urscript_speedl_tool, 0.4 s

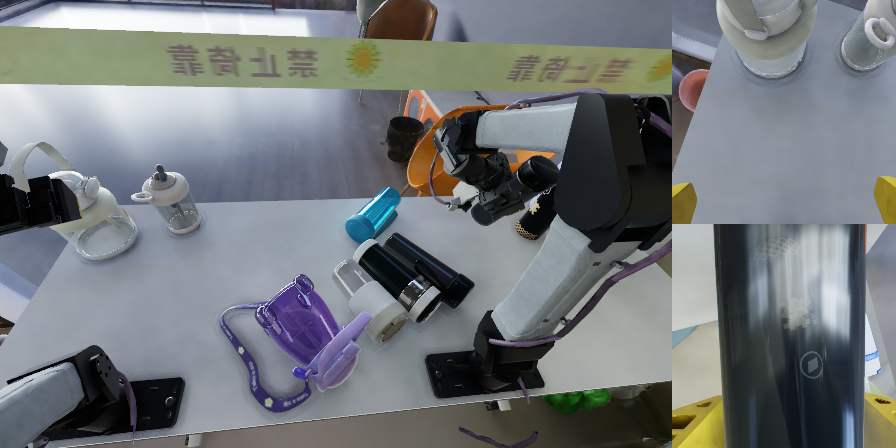R 409 394 451, 88 47 9, 0 -20 98, 65. L -408 306 241, -21 87 44, 90 0 44, 93. Camera 542, 4 76 65, 100 -5 0

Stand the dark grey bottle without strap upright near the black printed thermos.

speedl(in_tool([0.012, 0.001, 0.012, -0.01, -0.17, -0.23]), a=5) # right
rq_move(192) # right
speedl(in_tool([0.000, 0.000, 0.000, 0.00, 0.00, 0.00]), a=5) # left
rq_move(2) # left
